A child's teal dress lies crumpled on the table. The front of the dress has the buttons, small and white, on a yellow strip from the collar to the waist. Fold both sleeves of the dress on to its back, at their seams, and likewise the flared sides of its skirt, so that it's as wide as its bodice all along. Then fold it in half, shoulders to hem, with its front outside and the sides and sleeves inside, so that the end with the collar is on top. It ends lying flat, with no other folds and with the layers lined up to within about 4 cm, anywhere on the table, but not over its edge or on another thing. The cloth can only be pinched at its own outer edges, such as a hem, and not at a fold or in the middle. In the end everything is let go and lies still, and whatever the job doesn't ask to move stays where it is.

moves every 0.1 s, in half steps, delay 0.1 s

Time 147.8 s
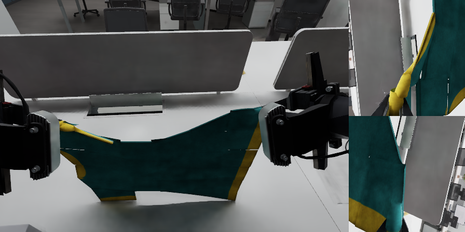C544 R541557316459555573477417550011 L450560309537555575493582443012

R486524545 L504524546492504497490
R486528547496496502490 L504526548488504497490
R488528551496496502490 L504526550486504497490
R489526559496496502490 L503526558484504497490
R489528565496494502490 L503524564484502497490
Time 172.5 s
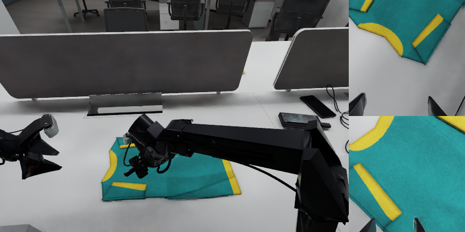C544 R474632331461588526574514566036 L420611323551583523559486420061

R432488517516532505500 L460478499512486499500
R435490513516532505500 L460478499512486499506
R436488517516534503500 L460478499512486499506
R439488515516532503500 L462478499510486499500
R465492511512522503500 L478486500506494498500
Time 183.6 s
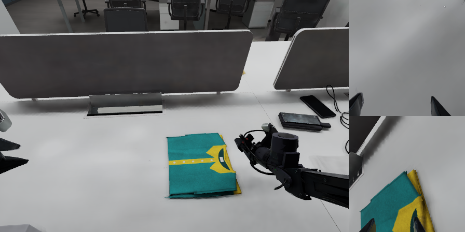C544 R559635356467548581566574483037 L402601321545577546575496434067

R496496504
R498496504
R498496502
R498496502
R498496502
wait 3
R489478485497494488500
R478458470494486477500
R473452460488482469509
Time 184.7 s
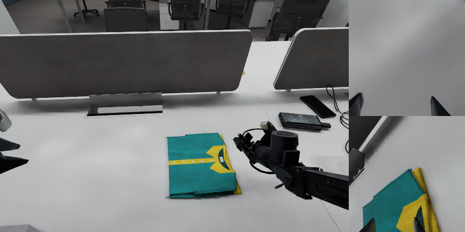C544 R557633355465549580567573485037 L402601321545577546575496434067

R478464452485482465509
R478468450483482465509
R478466452483482465505
R478464452483482465507
R480464450485482463505
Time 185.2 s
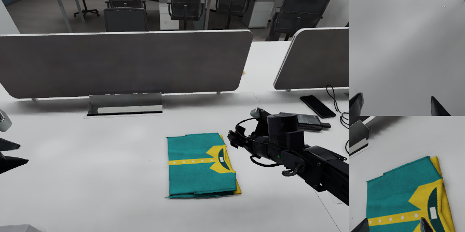C544 R549617346466562570586552496050 L402601321545577546575496434067

R482462450485482463507
R484462453485482463505
R484460453485482463507
R484462453485482463505
R486462453485484463507
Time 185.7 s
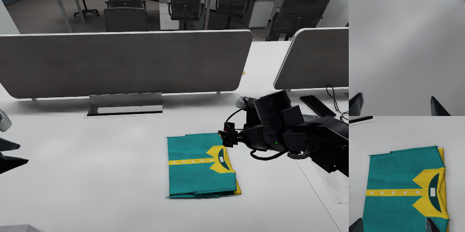C544 R541604337472575560596528509060 L402601321545577546575496434067

R486462453487484463505
R488460453487484463507
R487460455487484461505
R500480470490492473500
R511500485493498483500
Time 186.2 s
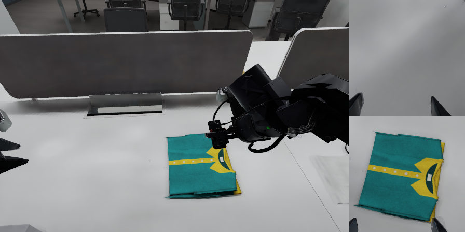C544 R534592328483585550597505524069 L402601321545577546575496434067

R517506493497504492500
R510504499498504496500
R510504499
R510504499
R508504499
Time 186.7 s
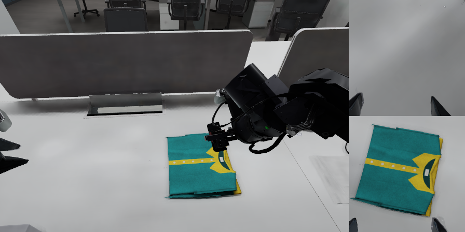C544 R535592327486586548597502525069 L402601321545577546575496434067

R506502500
hold
hold
hold
hold
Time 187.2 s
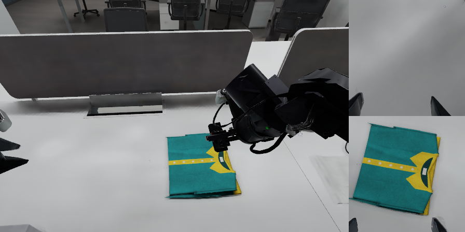C544 R536592327487587548597501524069 L402601321545577546575496434067

hold
hold
hold
hold
hold
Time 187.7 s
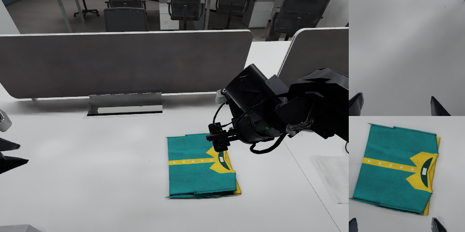C544 R536592327487587548597501524069 L402601321545577546575496434067

hold
hold
hold
hold
hold
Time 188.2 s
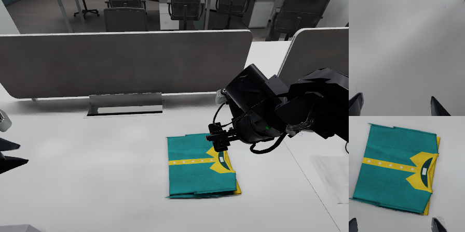C544 R536592327487587548597501524069 L402601321545577546575496434067

done
